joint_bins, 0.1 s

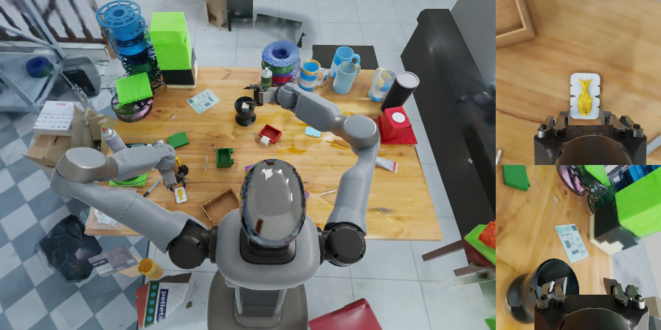R joints -144 -72 96 59 41 1 -20, 759 76 190, 54 62 -58, 70 6 71, 58. L joints 101 35 -35 -111 18 -26 35, 347 375 14, 0 0 -100, -33 94 0, 46. Camera -190 39 1229, 48 2 -88, 2 -100 -1

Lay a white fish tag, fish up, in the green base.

128 128 128 128 128 128 128 143 125 131 127 126 124 129 131 0
